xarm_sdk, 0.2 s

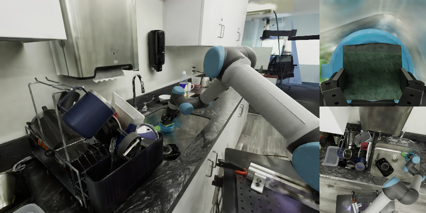R 795 -329 -79, 36 -14 -92, -34 -94 1, 63. Camera 242 564 432, 54 -77 -35, -82 -57 -1
arm.set_servo_cartesian([795.3, -329.3, -79.4, 179.7, -22.6, -19.9])
arm.set_gripper_position(633)

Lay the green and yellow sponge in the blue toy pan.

arm.set_servo_cartesian([799.2, -327.7, -83.8, 179.7, -23.0, -19.9])
arm.set_gripper_position(823)
